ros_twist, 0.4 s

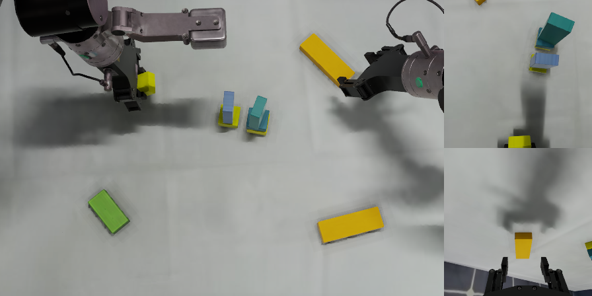R 459 -184 68, 37 34 -87, -67 74 0, 49. L 444 136 63, 1 -17 -99, -100 -5 0, 29. Camera 149 2 865, 24 2 -97, 0 -100 -2

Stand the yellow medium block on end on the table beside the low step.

right_twist: {linear: {x: 0.000, y: 0.000, z: 0.000}, angular: {x: 0.00, y: 0.00, z: 0.00}}
right_gripper: {position: 0.048}
left_twist: {linear: {x: -0.042, y: -0.084, z: 0.017}, angular: {x: -1.16, y: -0.12, z: 0.15}}
left_gripper: {position: 0.000}
